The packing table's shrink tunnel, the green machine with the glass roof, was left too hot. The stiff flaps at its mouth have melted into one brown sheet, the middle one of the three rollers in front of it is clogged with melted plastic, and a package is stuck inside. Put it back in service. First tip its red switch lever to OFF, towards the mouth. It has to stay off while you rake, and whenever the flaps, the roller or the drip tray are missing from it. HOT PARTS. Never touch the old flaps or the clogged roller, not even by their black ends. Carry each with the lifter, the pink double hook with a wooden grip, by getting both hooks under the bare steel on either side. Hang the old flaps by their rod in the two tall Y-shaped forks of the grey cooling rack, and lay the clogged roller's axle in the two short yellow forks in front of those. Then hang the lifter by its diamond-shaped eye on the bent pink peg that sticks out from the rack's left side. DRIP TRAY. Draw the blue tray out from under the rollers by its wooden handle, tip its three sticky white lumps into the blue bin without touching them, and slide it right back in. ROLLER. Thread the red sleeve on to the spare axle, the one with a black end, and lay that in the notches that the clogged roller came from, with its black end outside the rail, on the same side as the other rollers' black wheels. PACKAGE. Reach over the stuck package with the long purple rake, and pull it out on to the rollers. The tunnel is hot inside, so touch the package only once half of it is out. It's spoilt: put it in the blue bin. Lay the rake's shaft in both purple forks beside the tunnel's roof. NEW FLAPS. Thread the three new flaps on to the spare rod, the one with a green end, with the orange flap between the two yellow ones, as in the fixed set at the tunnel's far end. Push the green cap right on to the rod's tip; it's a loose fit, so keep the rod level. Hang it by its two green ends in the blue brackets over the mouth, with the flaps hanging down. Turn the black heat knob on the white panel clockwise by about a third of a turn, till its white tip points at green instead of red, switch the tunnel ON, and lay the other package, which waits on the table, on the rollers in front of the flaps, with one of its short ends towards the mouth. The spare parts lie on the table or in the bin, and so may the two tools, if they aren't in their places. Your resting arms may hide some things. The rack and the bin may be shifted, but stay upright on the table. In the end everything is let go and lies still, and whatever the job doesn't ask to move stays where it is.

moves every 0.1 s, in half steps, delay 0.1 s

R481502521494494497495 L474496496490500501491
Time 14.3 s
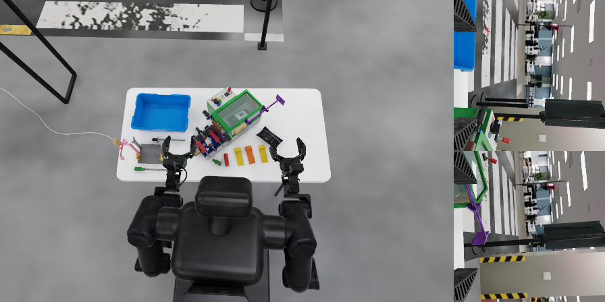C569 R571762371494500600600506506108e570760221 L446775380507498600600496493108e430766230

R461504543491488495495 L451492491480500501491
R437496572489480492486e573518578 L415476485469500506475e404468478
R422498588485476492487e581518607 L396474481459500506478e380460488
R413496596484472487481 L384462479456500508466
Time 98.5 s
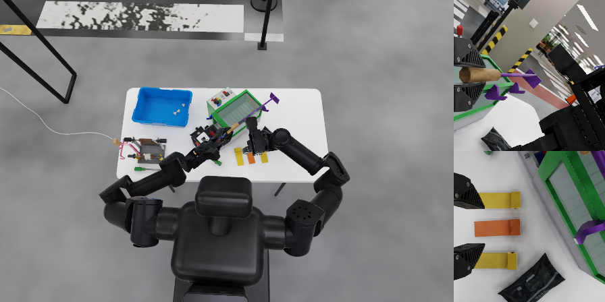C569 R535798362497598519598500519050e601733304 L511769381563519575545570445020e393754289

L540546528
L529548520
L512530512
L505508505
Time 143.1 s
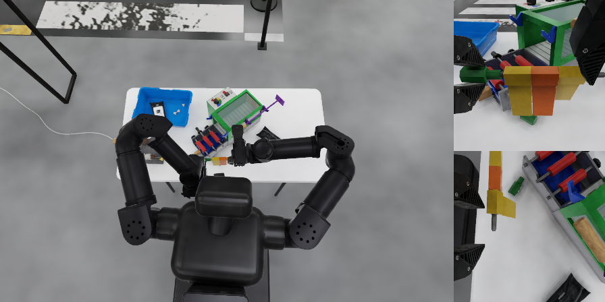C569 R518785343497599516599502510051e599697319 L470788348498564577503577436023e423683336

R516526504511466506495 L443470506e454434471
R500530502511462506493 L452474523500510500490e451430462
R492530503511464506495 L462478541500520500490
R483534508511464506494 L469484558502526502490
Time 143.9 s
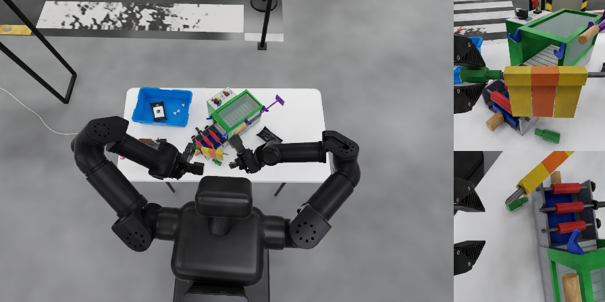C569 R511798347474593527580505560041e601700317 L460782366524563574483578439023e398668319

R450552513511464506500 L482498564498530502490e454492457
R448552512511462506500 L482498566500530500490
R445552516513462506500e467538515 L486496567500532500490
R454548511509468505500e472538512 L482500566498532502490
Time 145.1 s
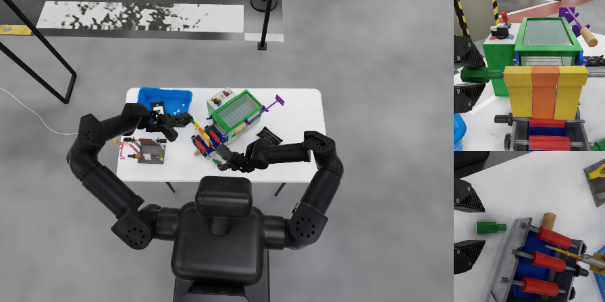C569 R494814352457587525550500586040e592710322 L455780402561562550453579460023e389682318

L508500487
L508500487
L508500487
L505500493
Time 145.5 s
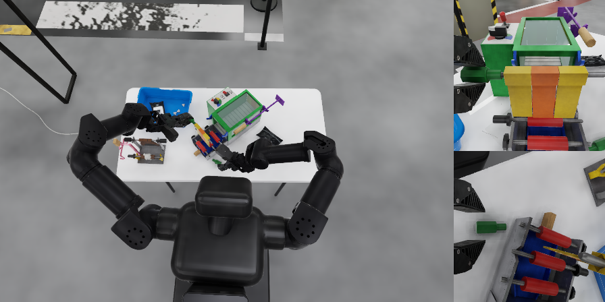C569 R494814352457587525550500586040e592710322 L456781401561562548452578460023e389681318

L503500496
hold
hold
hold
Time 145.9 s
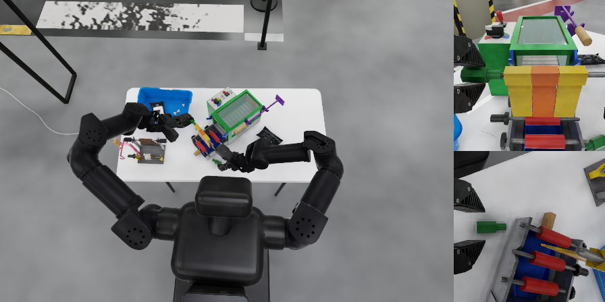C569 R494814352457587525550500586040e591710322 L456781400562563548452578460023e390681318

hold
R491516507
R484534514500498500500
R480542513
R482544510
R485538506
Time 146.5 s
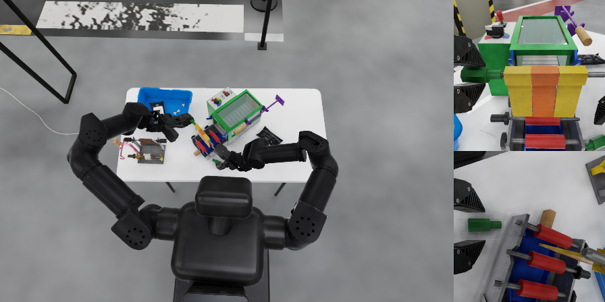C569 R491820356456586525550500587040e587713323 L456781400562563548452578460023e390681318

R488532502
R492522503
R494516501
R498510500498498500460
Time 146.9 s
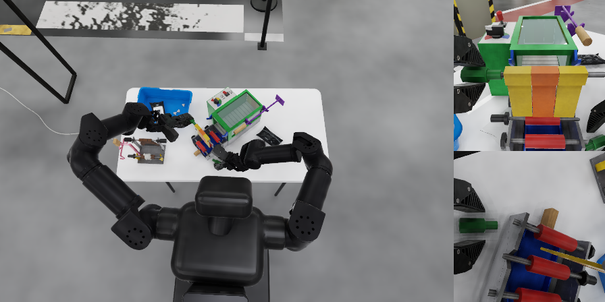C569 R488825357456586525550500587040e583717324 L456781400562563548452578460023e390681318

R498504498498498500460
R500502500500500498469
R502502498500500498479
R502502498500498500479
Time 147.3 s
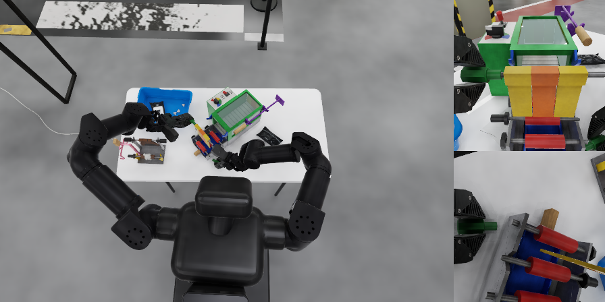C569 R488825356456587525549500587022e583717324 L456781400562563548452578460023e390681318

R502500498500498500479
hold
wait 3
R507476497
R511452494500502500490
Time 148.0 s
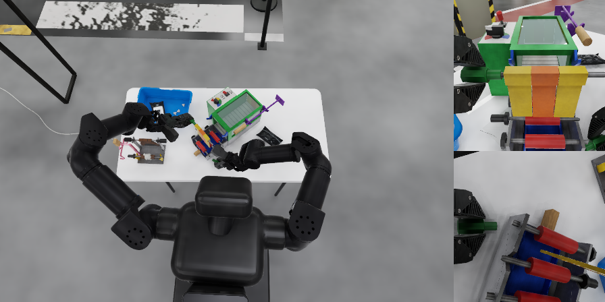C569 R489824355457587524549500587022e585715324 L456781400562563548452578460023e390681318

R515416496497512504490
R519394495495522507490
R516380498495528509490
R512376498492532511490e555474472
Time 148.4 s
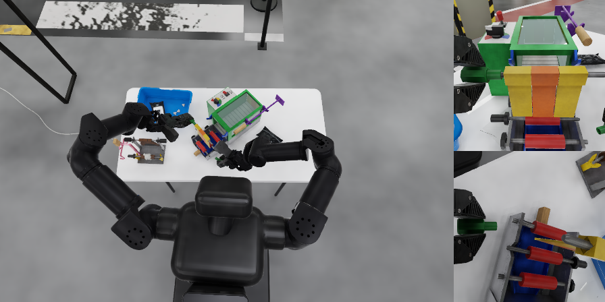C569 R494807353458587526561505579022e592708322 L456781400562563548452578460023e390681318

R502378502492530511490e542480478
R493382505494528511490
R487404504497520508490
R487422506499514506490
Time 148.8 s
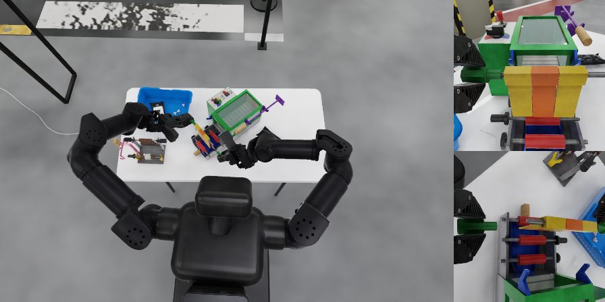C569 R494787353459586529574513566022e599704319 L456781400562563548452578460023e390681318

R493458505499508504490
R495482505
R498496502
hold
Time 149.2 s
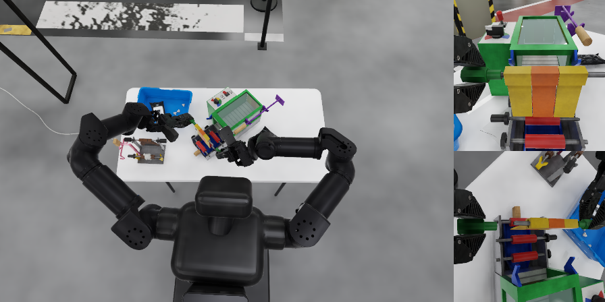C569 R493780354459586531577514562022e599701319 L456781400562563548452578460023e390681318

hold
R498498502
R486496510502500502507
R475492517
R475494521
R481498519
R487500518
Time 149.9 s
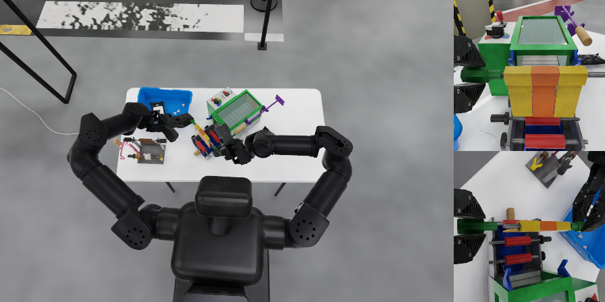C569 R490779357458585531577515562022e596701320 L456781400562563548452578460023e390681318

R488500514
R488498514
R488498514
R487498516
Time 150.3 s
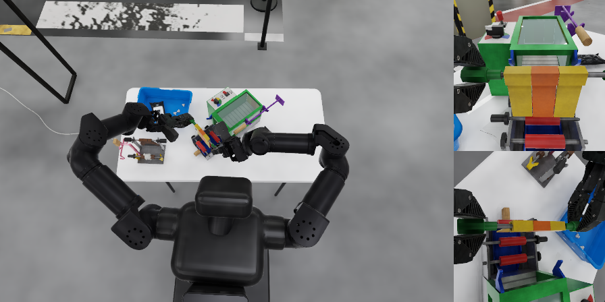C569 R487779360458585532577515562022e593701322 L456781400562563548452578460023e390681318

R485498518
R485498518
R485500518
R487500516
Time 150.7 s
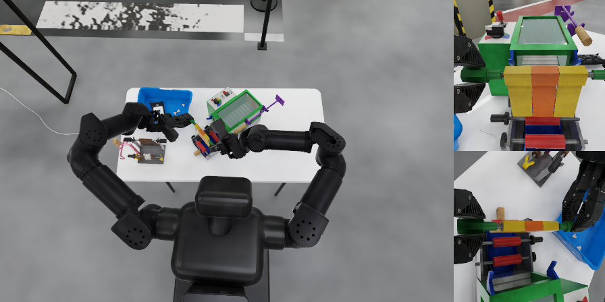C569 R485779363458585532577515562022e590701324 L456781400562563548452578460023e390681318

R488498514
R492498511
R493498509e496508501
R497500506502500500517
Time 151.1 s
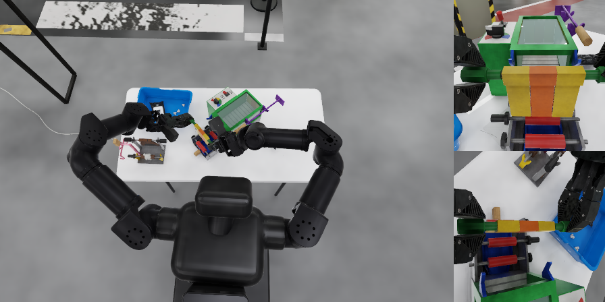C569 R483779364458585531577515563022e589701325 L456781400562563548452578460023e390681318

R497500504502500502517
R498500502500500500514
R500500500500500500506
hold
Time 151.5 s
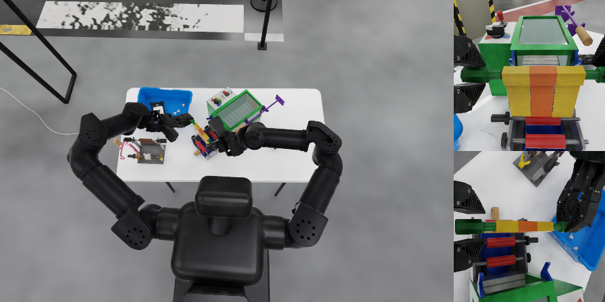C569 R483779365458585532577515563037e588702325 L456781400562563548452578460023e390681318

hold
hold
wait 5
R512474490
R525448479
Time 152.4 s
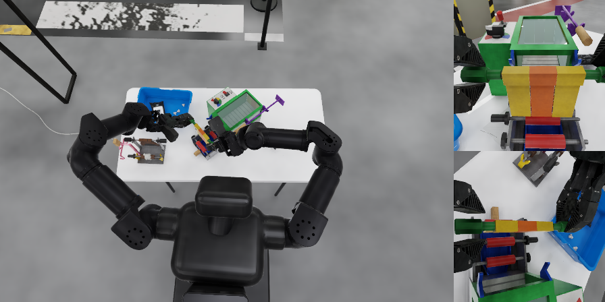C569 R483779364458585532577515563037e589701324 L456781400562563548452578460023e390681318

R539438483
R546444489500498498500 Le485514490
R560480505499498494514 Le481516489
R568508520497496493514
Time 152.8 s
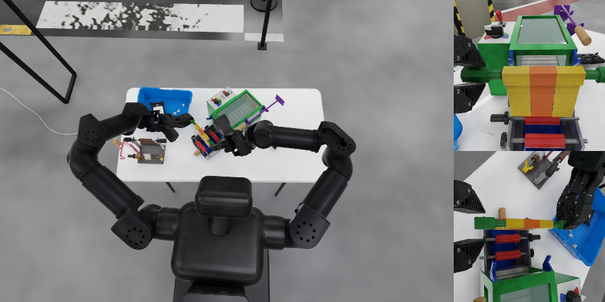C569 R492768361459586531576514564040e597696320 L456781400562563547452578460023e389682318

R588542533496496489527 L521496511
R603558543494498487520e530516478 L539494524
R608566546492496485527e521520483 L550494532502500498490
R606566546490496486519 L548498533
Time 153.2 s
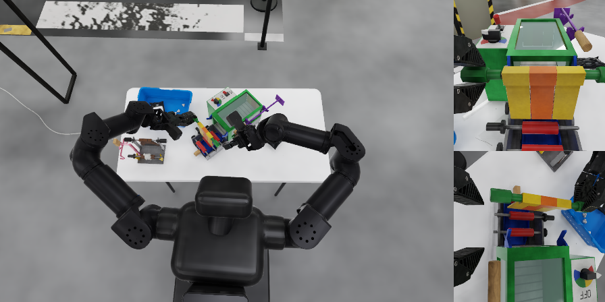C569 R508777367464589526574511566064e602696317 L462780403562562548452578460023e391682320

R604564548490496484520 L542502530
R606566546491494480513 L540502532
R604568546489492478510 L535504534
R602566547487492478506 L536504532
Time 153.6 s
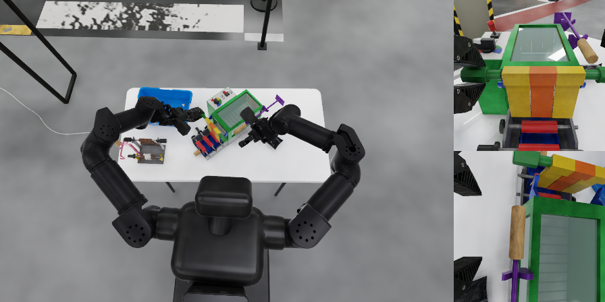C569 R532792377475595517571506571087e601698317 L472780410562562548453579460023e398684326

R604564550487492476500 L519504519e507520509
R604564550487492476500e455518528 L503502507e494516499
R600564549489492478500e458524524 L493500503
R595566544490494482500 L493498503
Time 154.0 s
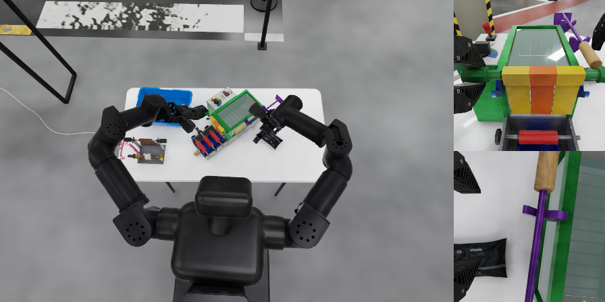C569 R552804388489599508566501575089e594700322 L475781412562562548452579460023e401686328

R580556534496498489500 L493498503
R567546528 L493498503
R536526513
R514510502
